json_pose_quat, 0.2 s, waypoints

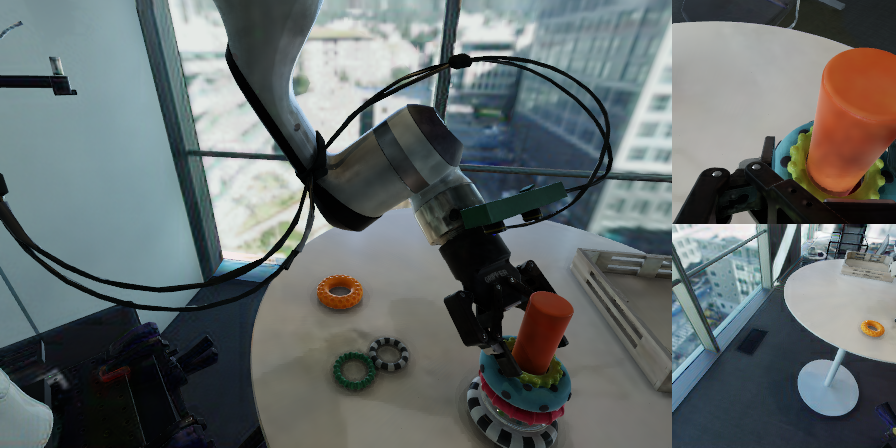R 548 -370 114, -13 -80 -59, -99 16 0, 81. Camera 203 -437 432, 54 70 -47, 79 -61 0
{"arm": {"position": [0.548, -0.370, 0.114], "rotation": [0.346, 0.578, -0.678, 0.292], "gripper": 0.081}}

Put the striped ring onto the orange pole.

{"arm": {"position": [0.546, -0.369, 0.116], "rotation": [0.347, 0.579, -0.678, 0.291], "gripper": 0.080}}
